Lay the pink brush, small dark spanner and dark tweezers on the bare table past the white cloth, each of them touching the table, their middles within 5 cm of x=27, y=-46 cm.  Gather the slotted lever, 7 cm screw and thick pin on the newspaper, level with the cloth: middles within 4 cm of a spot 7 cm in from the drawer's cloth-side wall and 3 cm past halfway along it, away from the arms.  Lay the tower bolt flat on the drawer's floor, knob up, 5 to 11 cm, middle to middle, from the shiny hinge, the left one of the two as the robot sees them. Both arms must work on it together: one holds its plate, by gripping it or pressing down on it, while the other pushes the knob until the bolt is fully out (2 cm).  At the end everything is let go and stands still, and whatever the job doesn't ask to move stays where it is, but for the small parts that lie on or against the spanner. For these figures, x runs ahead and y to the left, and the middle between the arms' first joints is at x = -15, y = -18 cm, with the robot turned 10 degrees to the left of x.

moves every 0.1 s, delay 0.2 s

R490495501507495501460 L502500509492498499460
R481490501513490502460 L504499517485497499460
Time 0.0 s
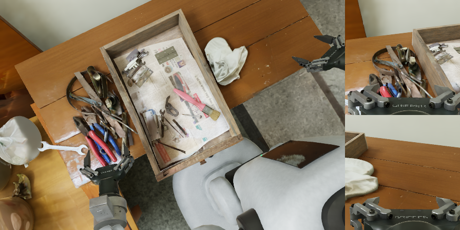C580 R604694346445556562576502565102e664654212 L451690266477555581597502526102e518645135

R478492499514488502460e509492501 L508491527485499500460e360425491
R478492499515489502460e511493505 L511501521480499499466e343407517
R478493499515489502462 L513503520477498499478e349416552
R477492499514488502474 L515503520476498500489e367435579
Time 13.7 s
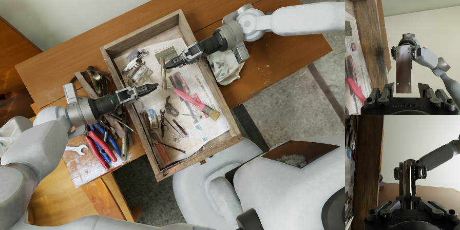C580 R493680319411499454502400497015e637636340 L486679307591514538519402492045e429599229

R499506495496504483490 L490506491503503518500
R498506497496505483490 L494506494503503518500
R499507496495505483490 L498506495503503519461
R499506496496504484490 L499506495503502519461
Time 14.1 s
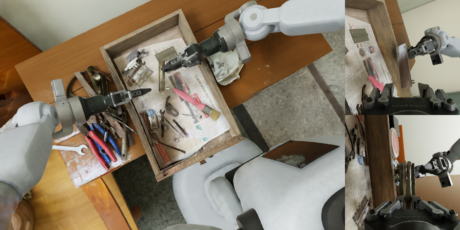C580 R491684319411520460476403504015e640630341 L480680304586537536544412486045e429588220

R499507497496504483490 L501505494503503519472
R498506497496504483490 L501505494502503518492e507474489
R497506496496504483490 L502506494502503518500e508473493
R497508497496505483490e485494506 L501508493502503519500
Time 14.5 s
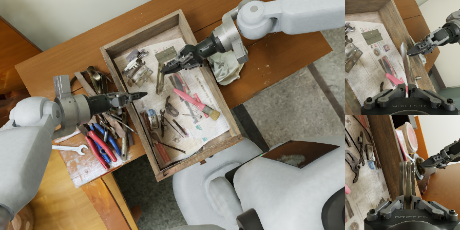C580 R491688318416540464453413513015e637625343 L480682303574558535566428480004e431581212

R498508497496505483490e482496505 L502508493503503519500
R497506498496505483490 L503507494503504519500
R496505499496504483490 L504507493502504518500e510477500
R496506500496504483490 L503508494502503518500e511475505
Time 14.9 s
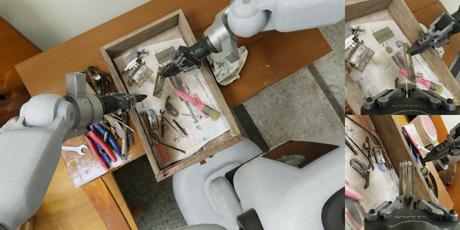C580 R490692317426558467434429523015e631621346 L480685301556575535583450474004e434572208

R497507502496505483490 L502509494503503519500
R497507502496505483490 L503509493502504519500
R497507502497505483490 L504508494502504519500
R496507502497506483490e468498501 L502508496503504519500
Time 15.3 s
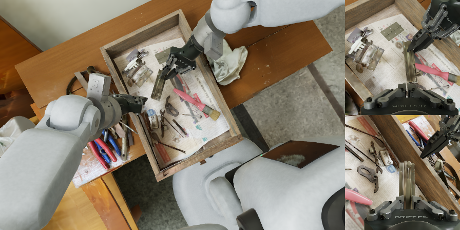C580 R489695316441573466420450532015e619618348 L480688300536586537592476468004e437564209

R497508502496506483490e467500499 L503514496503503516500
R497508501495506483490 L504520495502503513500
R497518502497505485490 L503529496501502510500e499506533
R496526503498503488490 L501530499501501507500e497512534
